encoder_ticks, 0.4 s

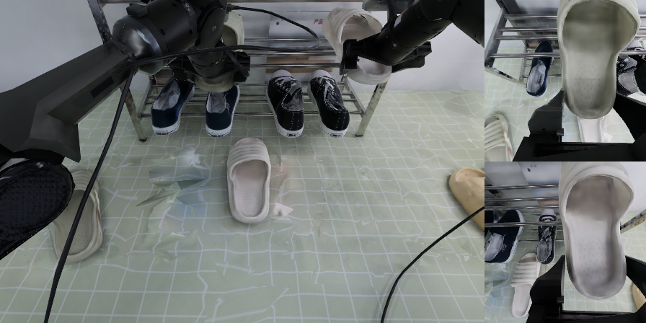R joints 9 109 -113 -6 59 10, 512 -234 258, 61 0 -80, 1 -100 1, 92. L joints -30 115 -118 22 59 -36, 499 79 247, 67 -3 -75, -5 -100 -1, 83. Camera 9 26 518, 68 0 -73, 0 -100 0
2145,3289,767,1985,2714,2166,92,1701,3355,702,2302,2721,1643,83

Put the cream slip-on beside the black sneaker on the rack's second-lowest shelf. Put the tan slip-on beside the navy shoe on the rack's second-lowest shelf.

2129,3441,563,2003,2786,2144,51,1731,3520,453,2268,2810,1700,43
